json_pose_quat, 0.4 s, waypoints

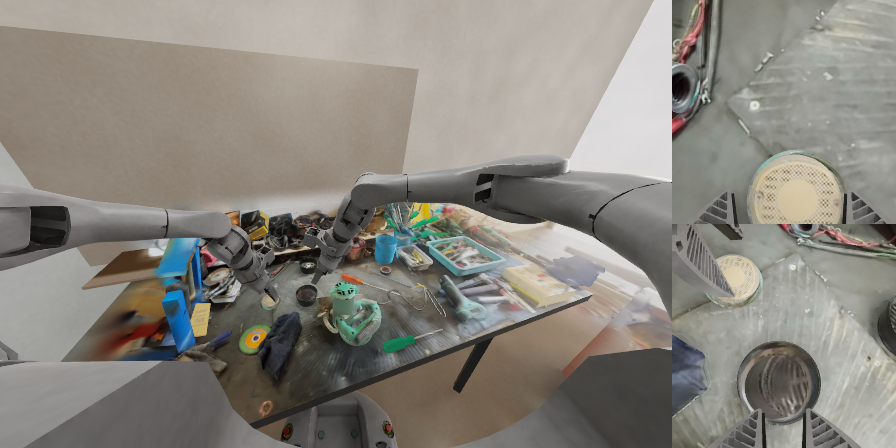R 308 84 137, 26 35 -90, 93 -34 14, 23. L 323 275 43, 35 -5 -94, -42 -90 -11, 66. Base. Camera -228 27 631, 89 -2 -45, -2 -100 1
{"right": {"position": [0.308, 0.084, 0.137], "rotation": [0.067, -0.791, -0.571, -0.211], "gripper": 0.023}, "left": {"position": [0.323, 0.275, 0.043], "rotation": [0.016, -0.959, 0.222, -0.178], "gripper": 0.066}, "base": [0.000, 0.000, 0.000]}

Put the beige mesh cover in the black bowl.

{"right": {"position": [0.322, 0.026, 0.168], "rotation": [0.065, -0.791, -0.571, -0.209], "gripper": 0.024}, "left": {"position": [0.319, 0.280, 0.044], "rotation": [0.003, -0.911, 0.403, -0.089], "gripper": 0.065}}
